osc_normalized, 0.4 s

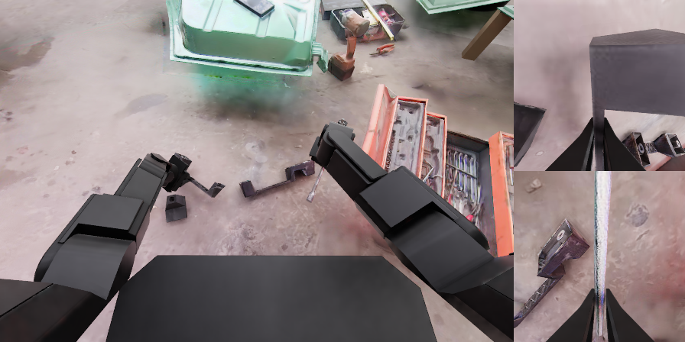R 592 -187 144, 12 -10 -99, -45 -89 3, 11. L 585 264 64, 30 -31 -90, 71 -56 43, 8. Base. Camera 219 27 758, 49 0 -87, 0 -100 0

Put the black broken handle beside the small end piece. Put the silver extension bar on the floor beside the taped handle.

[-0.149, 0.033, -0.473, 0.125, 0.108, -0.050, 1.00, -0.047, 0.023, -0.197, 0.005, 0.039, 0.006, 1.00, 0.000, 0.000, 0.000]
